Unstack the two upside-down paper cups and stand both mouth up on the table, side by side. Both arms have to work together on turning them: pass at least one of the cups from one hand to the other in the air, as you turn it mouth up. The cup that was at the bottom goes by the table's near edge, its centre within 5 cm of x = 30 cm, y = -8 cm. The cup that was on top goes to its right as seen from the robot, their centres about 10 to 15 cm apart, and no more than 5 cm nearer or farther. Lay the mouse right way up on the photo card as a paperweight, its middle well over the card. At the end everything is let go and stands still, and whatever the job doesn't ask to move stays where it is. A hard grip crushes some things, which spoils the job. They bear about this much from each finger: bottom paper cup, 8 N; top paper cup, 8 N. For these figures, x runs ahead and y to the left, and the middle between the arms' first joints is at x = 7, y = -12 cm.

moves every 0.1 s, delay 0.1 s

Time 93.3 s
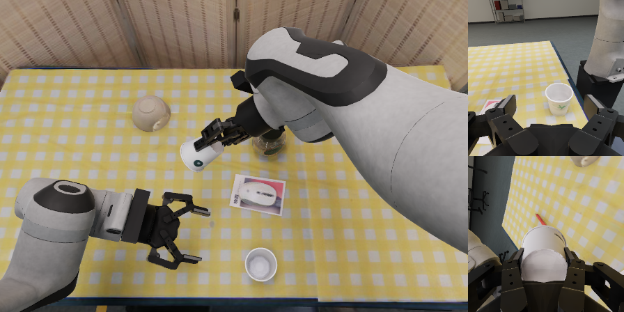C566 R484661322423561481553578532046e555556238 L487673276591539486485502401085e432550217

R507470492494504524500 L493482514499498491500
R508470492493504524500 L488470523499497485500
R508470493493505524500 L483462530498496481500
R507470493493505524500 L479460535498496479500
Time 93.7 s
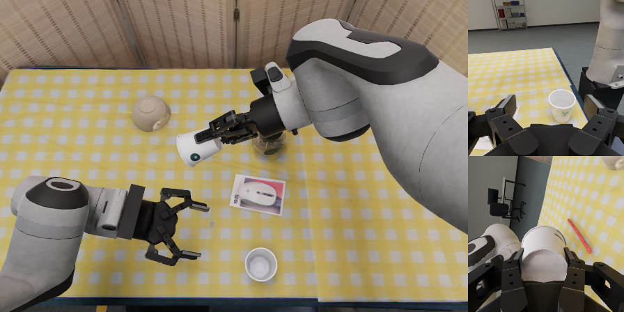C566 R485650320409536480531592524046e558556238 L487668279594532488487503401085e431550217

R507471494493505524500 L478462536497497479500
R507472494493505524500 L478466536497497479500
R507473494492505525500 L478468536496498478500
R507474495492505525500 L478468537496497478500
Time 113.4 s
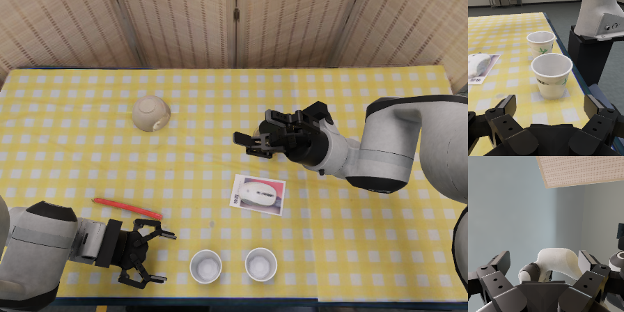C566 R506625315418442498442582498085e571565253 L466699268588546487484501401085e430557242

L500487490
L500487493
L500488496
L499488497
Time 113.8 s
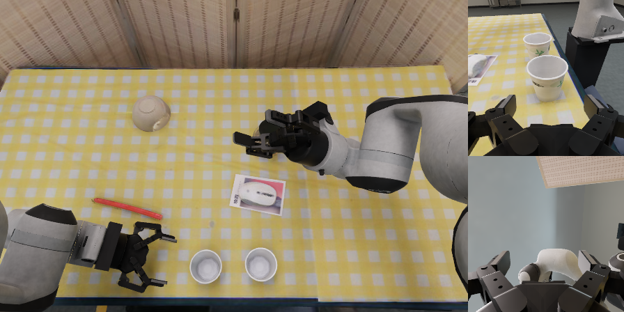C566 R506625315418442498442582498085e571565253 L466699266588546486484500401085e430557241

L499488497
L499488497
L499488497
L499488497
L499488497
L500490498
L500492499
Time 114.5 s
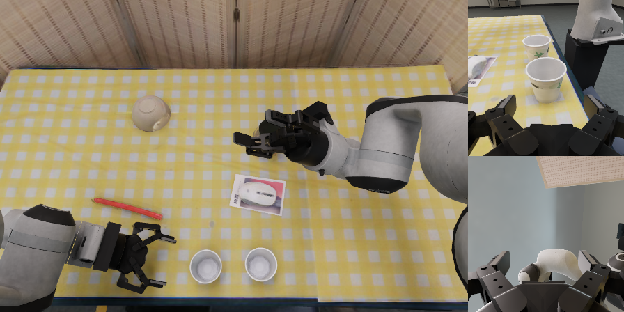C566 R506625315418442498442582498085e571565253 L466697265588545486484499401085e430556239

L500496499
hold
hold
hold
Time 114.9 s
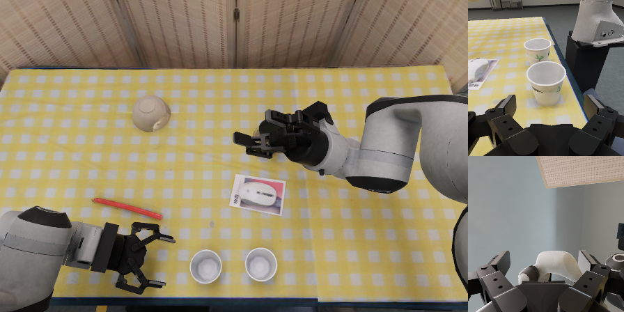C566 R506625315418442498442582498085e571565253 L466696265588545487485500401085e430555236

hold
hold
hold
hold
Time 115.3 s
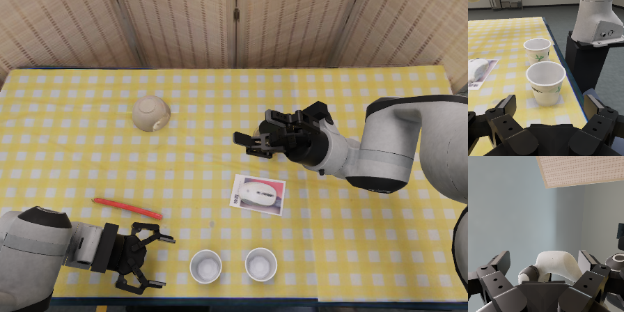C566 R506625315418442498442582498085e571565253 L466696265588545486485500401085e430555236

hold
hold
hold
hold
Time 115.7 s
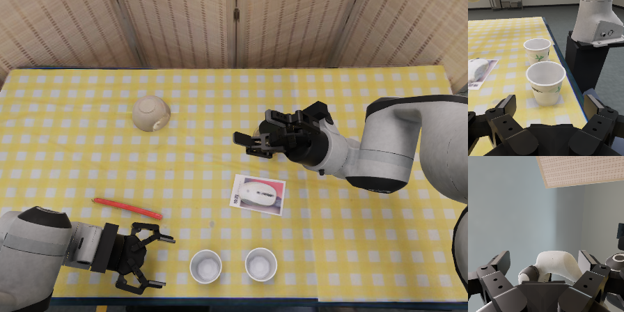C566 R506625315418442498442582498085e571565253 L466696265588545486485500401085e430555236

hold
hold
hold
hold
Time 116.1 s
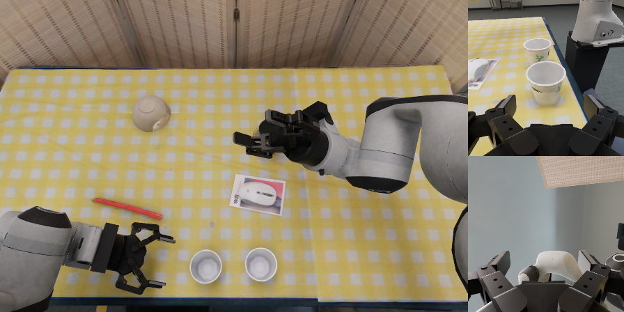C566 R506625315418442498442582498085e571565253 L466696265588545486485500401085e430555236

done
